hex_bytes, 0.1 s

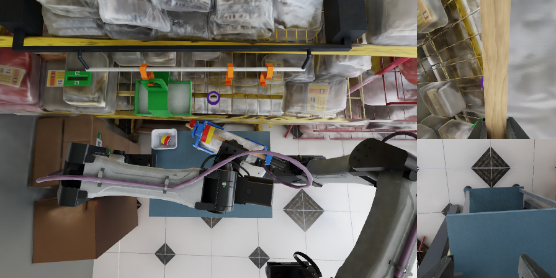R 159 540 -254, -11 98 -19, -99 -11 3, 43. L 59 580 57, 20 78 59, -34 62 -71, 11. Camera 775, -2 99 13, 100 2 0

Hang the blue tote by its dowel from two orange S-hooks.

8008008008008008008178067578B184E77C784FFF
